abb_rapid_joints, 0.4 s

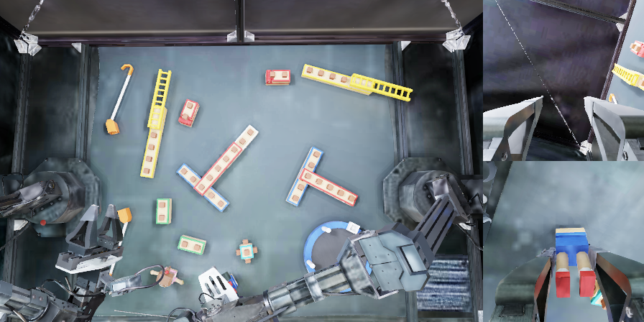R joints 24 44 -35 -2 79 -6, -219 34 37, 2 0 -100, 86 50 2, 30. L joints -60 10 46 52 118 -78, -27 278 205, 96 -26 9, 2 -26 -97, 43. Camera 0 -7 853, 11 1 -99, 0 -100 -1
T_ROB_R: MoveAbsJ [23.6,44.5,-34.9,-1.7,79.4,-5.5], vmax, fine, tool0;
T_ROB_R: g_MoveTo 29.8;
T_ROB_L: MoveAbsJ [-59.8,9.6,45.8,52.0,117.7,-77.6], vmax, fine, tool0;
T_ROB_L: g_MoveTo 43.2;

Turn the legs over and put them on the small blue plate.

T_ROB_R: MoveAbsJ [23.3,44.7,-34.0,-1.7,78.3,-5.7], vmax, fine, tool0;
T_ROB_R: g_MoveTo 0.0;
T_ROB_L: g_MoveTo 44.3;
